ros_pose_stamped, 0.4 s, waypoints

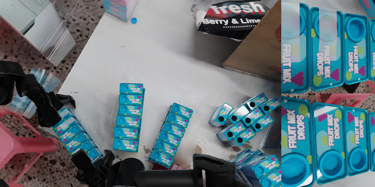R 113 199 11, 35 35 -86, 70 -71 -1, 107. L 256 338 10, -33 -33 -88, -71 70 0, 107. Camera 176 30 1057, 20 2 -98, 12 -99 0
right_pose: {position: {x: 0.1126, y: 0.1990, z: 0.0108}, orientation: {x: -0.894, y: -0.365, z: -0.240, w: 0.101}}
right_gripper: {position: 0.1066}
left_pose: {position: {x: 0.2563, y: 0.3383, z: 0.0105}, orientation: {x: 0.373, y: -0.896, z: 0.094, w: 0.222}}
left_gripper: {position: 0.1066}

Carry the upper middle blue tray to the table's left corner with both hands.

right_pose: {position: {x: 0.1140, y: 0.2054, z: 0.0626}, orientation: {x: -0.903, y: -0.364, z: -0.201, w: 0.109}}
right_gripper: {position: 0.1064}
left_pose: {position: {x: 0.2655, y: 0.3491, z: 0.0649}, orientation: {x: 0.373, y: -0.896, z: 0.094, w: 0.222}}
